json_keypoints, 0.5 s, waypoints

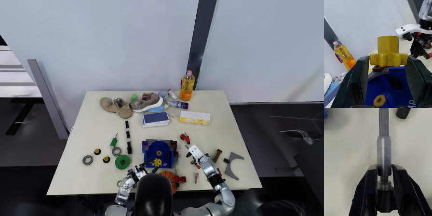R 372 -216 43, 58 22 -78, 64 -71 28, 16. L 257 9 168, 60 -77 22, -62 -62 -48, 40. Camera -84 -17 987, 66 2 -75, 7 -100 3
{"right": {"points": [301.8, -243.2, 137.0, 360.4, -203.6, 38.4, 383.3, -229.0, 48.2]}, "left": {"points": [184.9, 101.9, 141.7, 238.2, -9.0, 153.4, 275.2, 27.7, 182.1]}}

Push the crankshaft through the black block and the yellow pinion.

{"right": {"points": [312.2, -263.3, 142.7, 368.1, -216.0, 47.1, 384.7, -223.6, 55.2]}, "left": {"points": [184.9, 102.0, 141.8, 250.5, 3.3, 163.1, 262.9, 15.7, 172.8]}}
